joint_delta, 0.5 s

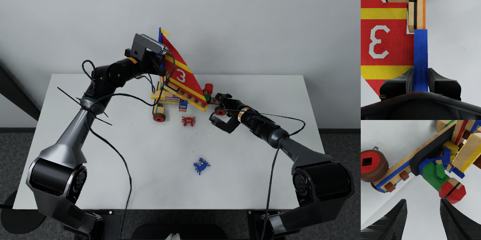R joints 11 98 -49 -52 -21 -87, 437 -154 133, 75 41 -52, 8 73 68, 42. L joints -17 99 -94 -29 31 33, 493 82 308, 73 -47 -50, 55 84 1, 22. Camera -4 14 884, 42 -1 -91, 1 -100 1

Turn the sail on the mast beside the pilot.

R495474511494506516499 L500500500500500500522
